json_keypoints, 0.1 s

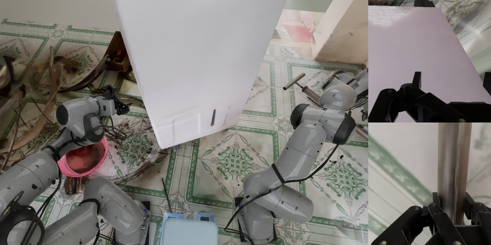R 526 -861 69, 2 -2 -100, 57 -82 3, 38. L 486 304 344, 66 -43 -62, 73 58 37, 89. Camera -147 34 1214, 48 -1 -88, -4 -100 -1
{"right": {"points": [523.8, -858.2, 188.6, 509.8, -836.9, 67.9, 542.8, -884.2, 69.5]}, "left": {"points": [406.7, 355.4, 418.4, 525.0, 335.7, 363.8, 446.0, 272.5, 323.8]}}

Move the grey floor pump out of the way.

{"right": {"points": [541.8, -861.8, 159.2, 535.7, -853.4, 39.2, 548.4, -868.9, 39.1]}, "left": {"points": [439.7, 357.2, 410.9, 558.5, 318.1, 369.3, 475.1, 271.8, 317.1]}}
